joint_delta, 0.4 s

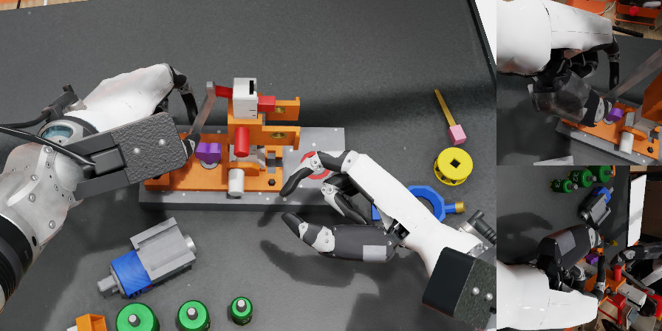R joints -6 -11 -3 7 -11 -17 32, 310 -28 148, 12 96 -25, 98 -8 16, 16, tips 11 89 181, 0 120 181, -11 82 116, -28 85 117, -46 87 119. L joints -81 44 -100 35 -47 -2 -4, 414 44 110, -5 -58 -81, -99 12 -2, 7, tips 6 -91 180, -4 -116 176, -16 -83 118, -33 -83 117, -51 -87 118. Camera 94 36 769, 39 -5 -92, -14 -99 0

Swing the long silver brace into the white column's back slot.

R500500500500500500500506t500501500i500500500 L487498492472506534521493t500500500i500500500
